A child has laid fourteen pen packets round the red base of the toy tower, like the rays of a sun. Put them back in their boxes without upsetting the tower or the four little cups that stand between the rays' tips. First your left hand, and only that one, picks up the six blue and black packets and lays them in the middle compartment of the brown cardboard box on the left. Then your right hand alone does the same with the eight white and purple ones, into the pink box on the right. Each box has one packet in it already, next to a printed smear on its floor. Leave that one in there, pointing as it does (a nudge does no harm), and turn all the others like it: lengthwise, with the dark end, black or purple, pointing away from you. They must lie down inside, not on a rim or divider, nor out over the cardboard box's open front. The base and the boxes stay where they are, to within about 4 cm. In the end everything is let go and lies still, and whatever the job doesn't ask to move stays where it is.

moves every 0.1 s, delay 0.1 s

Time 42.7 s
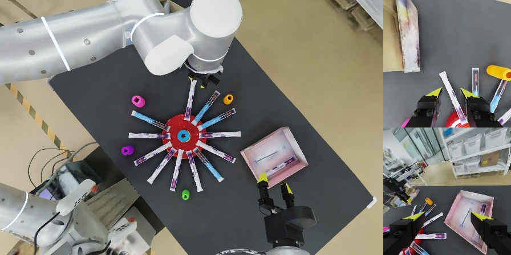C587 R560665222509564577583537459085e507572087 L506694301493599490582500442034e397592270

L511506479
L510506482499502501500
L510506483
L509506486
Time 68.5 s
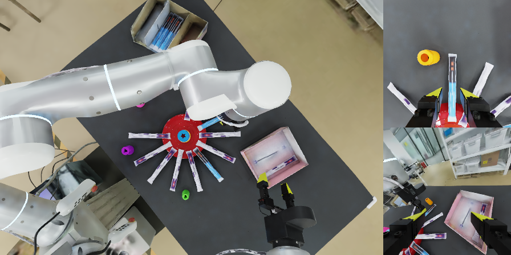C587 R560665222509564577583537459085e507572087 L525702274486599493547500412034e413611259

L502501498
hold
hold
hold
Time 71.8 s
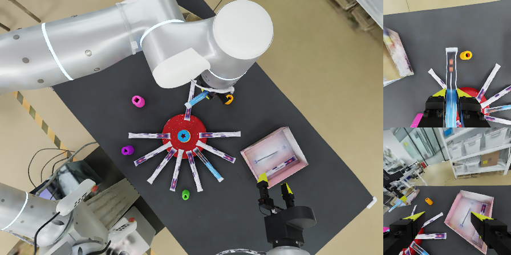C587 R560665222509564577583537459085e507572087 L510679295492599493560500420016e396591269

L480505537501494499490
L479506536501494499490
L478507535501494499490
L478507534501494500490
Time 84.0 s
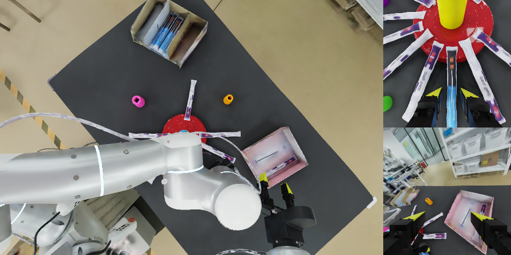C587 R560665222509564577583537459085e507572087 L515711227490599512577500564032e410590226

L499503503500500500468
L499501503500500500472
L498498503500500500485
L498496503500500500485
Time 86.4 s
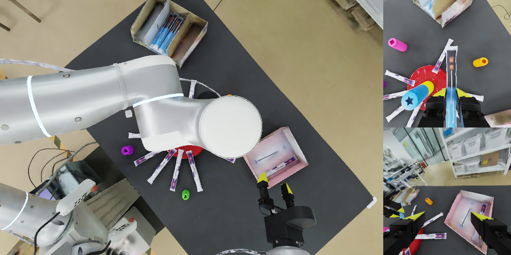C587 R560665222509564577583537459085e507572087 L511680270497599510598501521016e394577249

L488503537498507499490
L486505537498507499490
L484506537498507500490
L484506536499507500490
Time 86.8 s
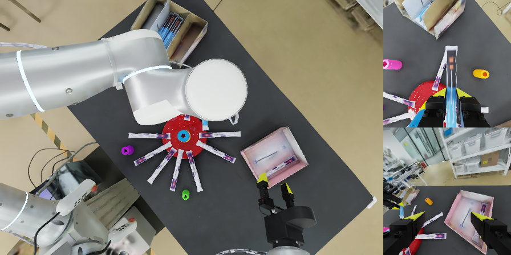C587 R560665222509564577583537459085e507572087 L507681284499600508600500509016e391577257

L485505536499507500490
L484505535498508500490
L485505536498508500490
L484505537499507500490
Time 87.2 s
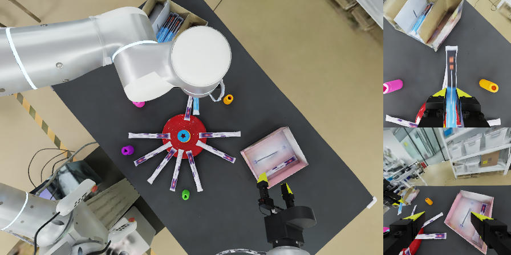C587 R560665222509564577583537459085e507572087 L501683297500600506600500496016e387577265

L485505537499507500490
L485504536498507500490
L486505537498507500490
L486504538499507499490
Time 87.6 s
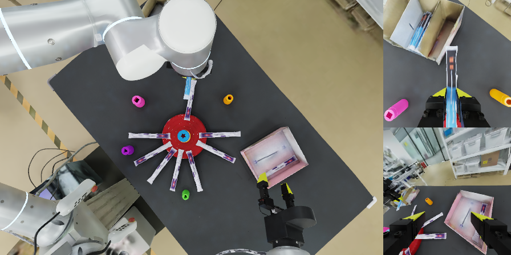C587 R560665222509564577583537459085e507572087 L495685311500600505599501484016e383579272

L486504538499507499490
L485504537499507500490
L486504538499507500490
L486503537499508500490
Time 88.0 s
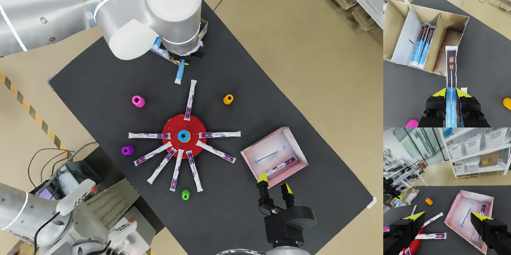C587 R560665222509564577583537459085e507572087 L490687324500600503596500472016e380582278

L486503538499507500490
L486503538499507500490
L486504538499507500490
L486504538499507500490
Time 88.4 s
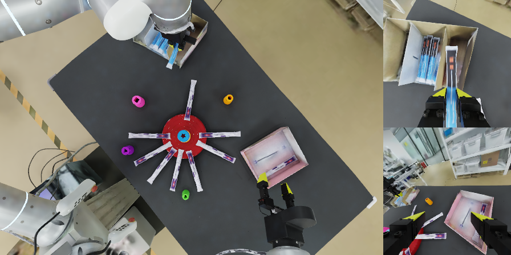C587 R560665222509564577583537459085e507572087 L484689338500600501592500460016e378586284

L487504536500507500490
L489503531500506499490
L493502520500504500490
L494503516499503500490
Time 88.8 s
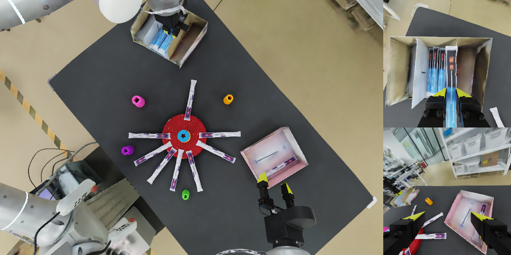C587 R560665222509564577583537459085e507572087 L480691349500600500588500452016e377589289

L496503514500503500490
L496504513500502500490
L496504510
L497504508
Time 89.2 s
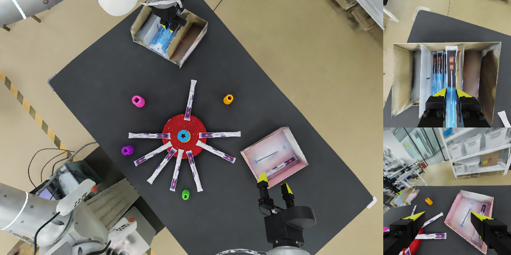C587 R560665222509564577583537459085e507572087 L478692354500600500586500449016e376591290

L498504507
L499503506
L499503505
L499503504
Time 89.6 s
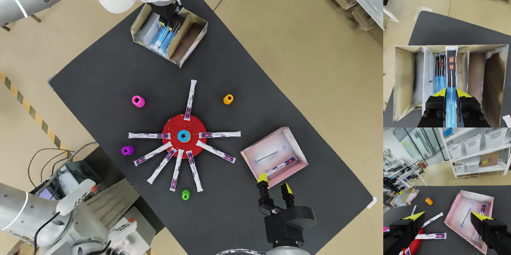C587 R560665222509564577583537459085e507572087 L477693356500600500586500449016e376593291

L498503504
L499503504
L500502503
hold
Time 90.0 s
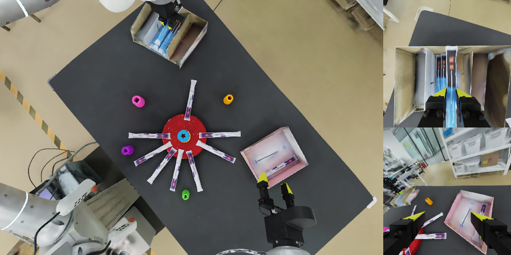C587 R560665222509564577583537459085e507572087 L477694357500600500586501449016e376593292

hold
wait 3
L499504498
L498509497
L497519496
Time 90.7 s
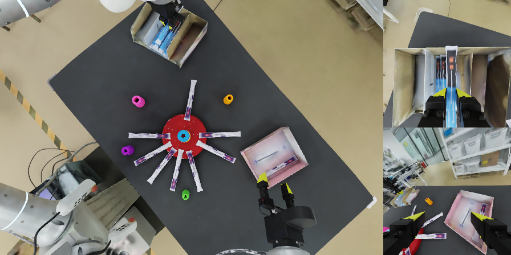C587 R560665222509564577583537459085e507572087 L477695357500600501586500449016e377594292

L497527497
L497530498
L497529497
L498521497
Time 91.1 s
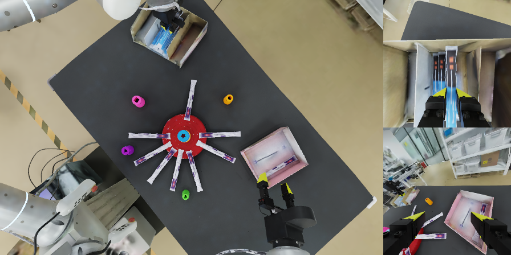C587 R560665222509564577583537459085e507572087 L477704357500600501586500449016e377597294

L498514498
L499507498500501500514
L499504499500501500508
L499500499500500501505
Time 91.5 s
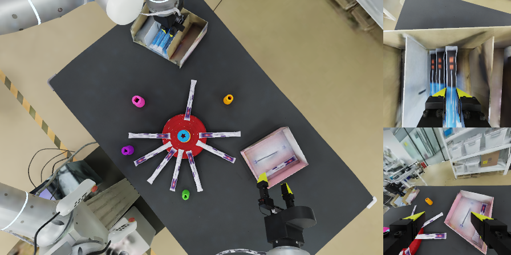C587 R560665222509564577583537459085e507572087 L477708356500600501586500448025e378598294

L499497500
L499488500
L499479501
L499468502
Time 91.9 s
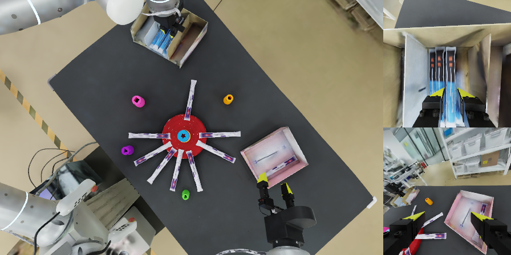C587 R560665222509564577583537459085e507572087 L477705355499600500586501448024e378597293

L500462503
L498458500
L496457497
L491462491500499499512
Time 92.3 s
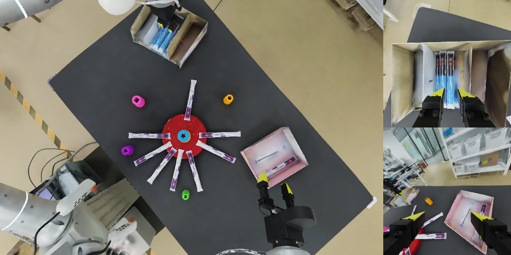C587 R560665222509564577583537459085e507572087 L476690355499600500586501448024e374590291

L488468486500499499512
L484476482500500500519
L483481480500500500513
L487488485500500500520
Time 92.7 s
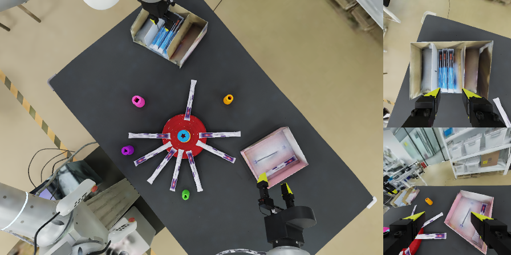C587 R560665222509564577583537459085e507572087 L472680348501600500586500449046e369583288

L490494491500500501514
L493498496500500501508
L494499496
L495498496
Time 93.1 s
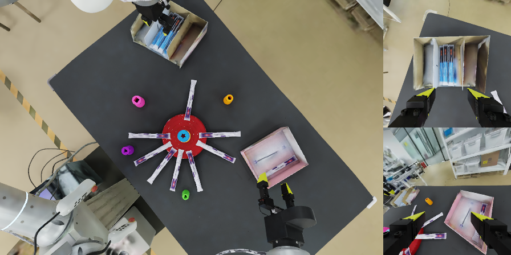C587 R560665222509564577583537459085e507572087 L470679346500600500586500448059e365579287

L495498497
L497499499
L497500500
L498500500
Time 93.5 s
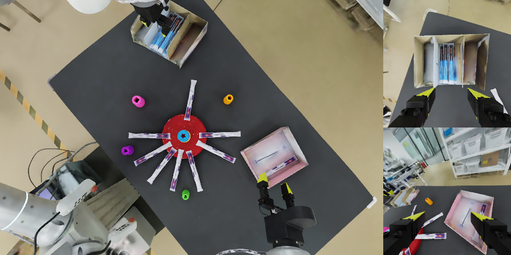C587 R560665222509564577583537459085e507572087 L469678345500600500586500448059e364578286

L498500501
L498500501
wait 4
R495504503498503501500
R490508505495506502500
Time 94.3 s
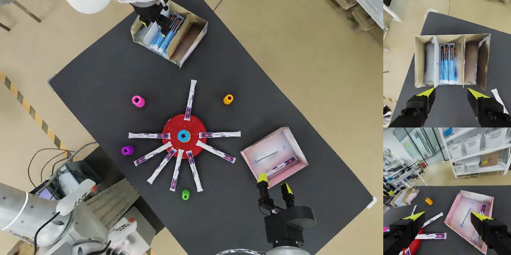C587 R561665222511564576582538457085e504570091 L469678345500600500586500449059e364578286

R479516510491509502483
R473520514488513502483
R469525515486513502473
R469523516486512502482
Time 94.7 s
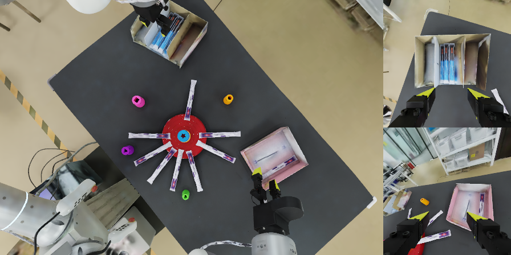C587 R553672226519573565569538438061e491562110 L469678345500600500586500449059e364578286

R474520514487513503474
R477517513488513503482
R482512513489513504490
R485510512490513505500
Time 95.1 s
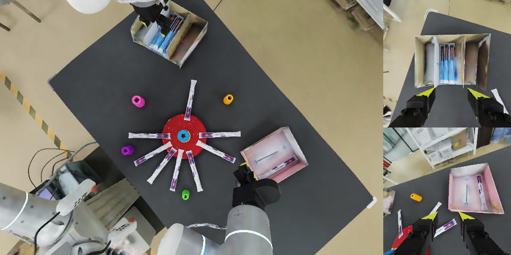C587 R543681230523585547550531419035e471558132 L469678345500600500586500449059e364578286

R488508512491514505500
R488508511491514505500
R488508511492514506500
R489507512493514507500
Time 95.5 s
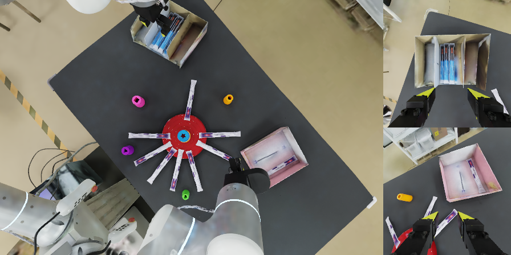C587 R537686232522593530527524407035e459559142 L469678345500600500586500449059e364578286

R489508512494514508500
R488508513494514508500
R488509513494514509500
R489510513495514509500
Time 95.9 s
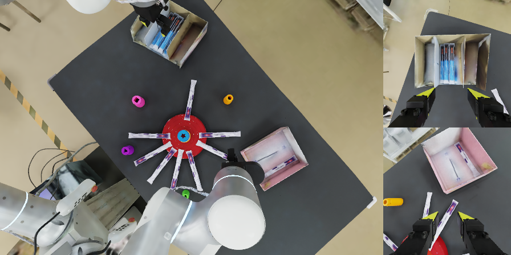C587 R532690235515598516503516401035e456562148 L469678345500600500586500449059e364578286

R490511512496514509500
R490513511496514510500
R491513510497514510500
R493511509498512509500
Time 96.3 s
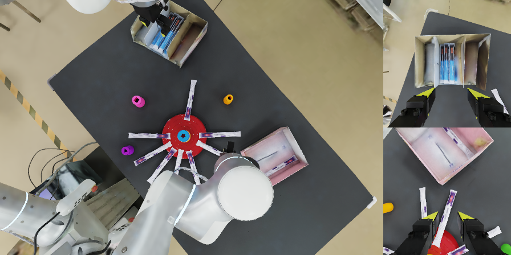C587 R528695237503600508480509402035e458566152 L469678345500600500586500449059e364578286

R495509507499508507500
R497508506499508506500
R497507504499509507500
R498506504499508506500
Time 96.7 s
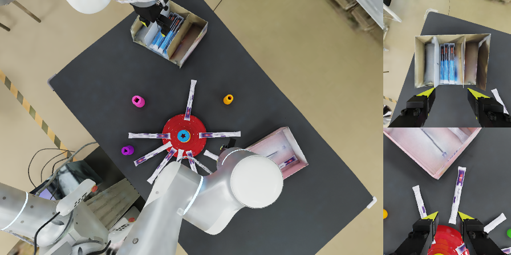C587 R525698239494600506467504406035e462568154 L469678345500600500586500449059e364578286

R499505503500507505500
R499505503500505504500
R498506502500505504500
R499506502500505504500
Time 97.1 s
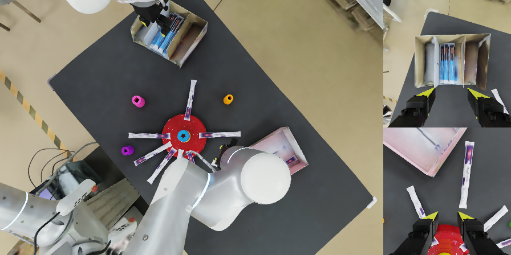C587 R525700240489599507459501409035e465570155 L469678345500600500586500449059e364578286

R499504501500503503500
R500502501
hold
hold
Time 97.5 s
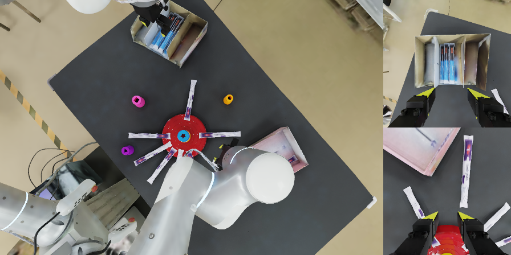C587 R525701240486599507456500410035e466571155 L469678345500600500586500449059e364578286

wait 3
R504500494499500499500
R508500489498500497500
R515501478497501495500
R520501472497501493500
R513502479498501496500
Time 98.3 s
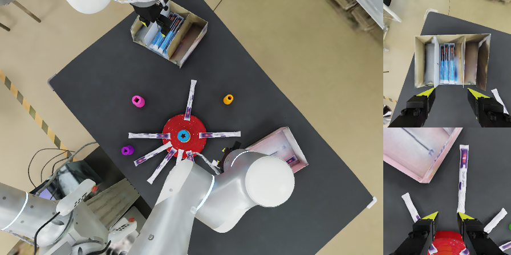C587 R529702234492600504456500410035e465570155 L469678345500600500586500449059e364578286

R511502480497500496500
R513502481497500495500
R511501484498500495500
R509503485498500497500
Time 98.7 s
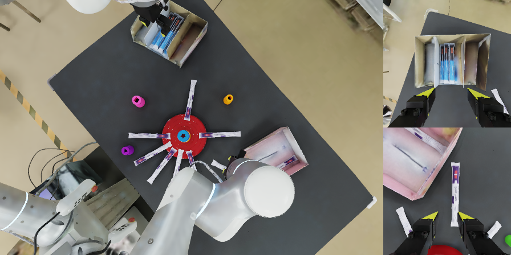C587 R534702228497600502455500411035e463569155 L469678345500600500586500449059e364578286

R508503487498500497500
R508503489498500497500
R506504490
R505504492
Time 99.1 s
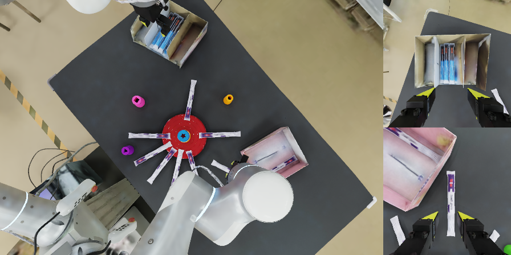C587 R536704224500600500455500411035e462569155 L469678345500600500586500449059e364578286

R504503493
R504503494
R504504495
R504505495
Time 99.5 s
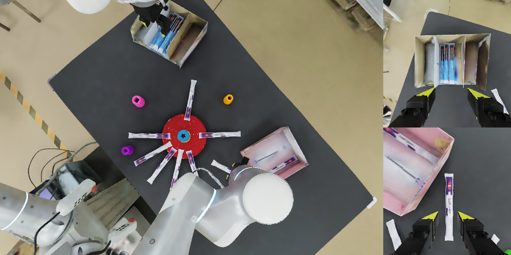C587 R537705223500600500455500411035e462569155 L469678345500600500586500449059e364578286

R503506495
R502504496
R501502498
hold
